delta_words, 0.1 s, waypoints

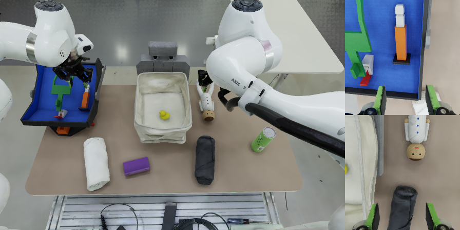R 167 580 506, -2 99 14, 100 1 7, 60. L -372 647 572, -14 99 6, 99 14 0, 52. Camera 897, 2 83 55, 100 -3 0

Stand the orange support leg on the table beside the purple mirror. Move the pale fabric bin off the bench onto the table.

R left 39 down 15 away 11 tipnear 1 close 1 L left 4 down 33 away 30 tipnear 6 ccw 2 tipleft 2 close 15
